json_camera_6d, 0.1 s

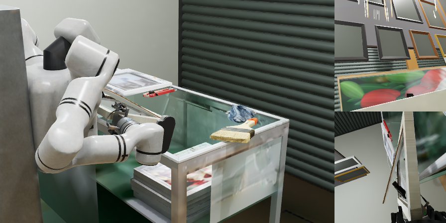R -158 13 1226, -37 -21 91, -25 96 12, 51. L -220 -58 1422, 90 -42 8, 29 46 -84, 0. Camera 494, 0 -95 -32
{"right": {"position": [-0.158, 0.013, 1.226], "rotation": [0.896, 0.182, 0.406, -0.250, 0.961, 0.119], "gripper": 0.051}, "left": {"position": [-0.220, -0.058, 1.422], "rotation": [-0.316, -0.784, -0.535, 0.288, 0.458, -0.841], "gripper": 0.000}}

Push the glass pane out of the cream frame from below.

{"right": {"position": [-0.146, 0.012, 1.211], "rotation": [0.886, 0.220, 0.409, -0.280, 0.955, 0.094], "gripper": 0.047}, "left": {"position": [-0.220, -0.057, 1.422], "rotation": [-0.317, -0.783, -0.536, 0.289, 0.458, -0.841], "gripper": 0.000}}
